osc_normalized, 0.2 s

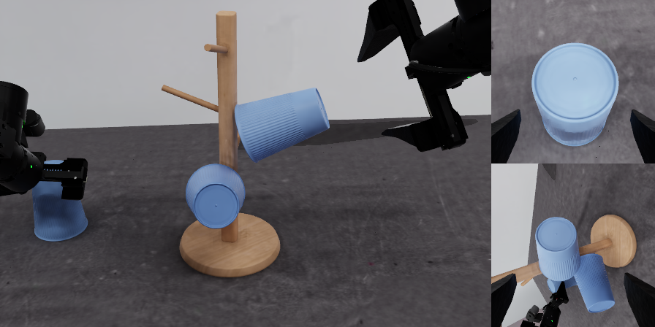R 263 -182 300, 70 36 -62, -56 -25 -79, 87. L 442 263 90, 70 -10 -71, -15 -99 0, 86. Camera -330 21 531, 88 -7 -47, -8 -100 0

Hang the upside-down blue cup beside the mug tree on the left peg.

[0.000, 0.000, 0.000, 0.000, 0.000, 0.000, -1.00, 0.063, -0.005, -0.059, -0.003, -0.006, 0.001, -1.00]
